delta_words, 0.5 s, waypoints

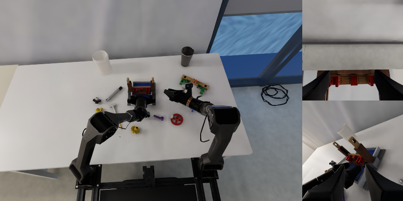R 76 833 525, -77 20 61, 58 62 53, 34. L -80 931 556, -1 55 83, -100 -1 -1, 78. Camera 979, -2 87 49, 100 3 0

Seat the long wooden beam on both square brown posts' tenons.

R right 48 up 28 away 81 tipaway 15 cw 23 tipright 7 close 1 L left 15 up 35 near 39 tipnear 4 ccw 4 tipright 12 open 1
